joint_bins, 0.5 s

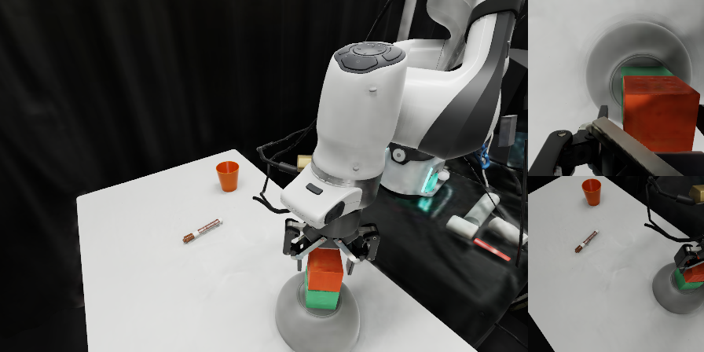R joints 27 7 -8 -139 -2 147 -32, 466 156 155, 0 -1 -100, -80 60 -1, 79. Camera 705 357 554, -43 -71 -56, -85 53 -2

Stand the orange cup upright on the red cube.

128 126 128 128 128 127 128 235
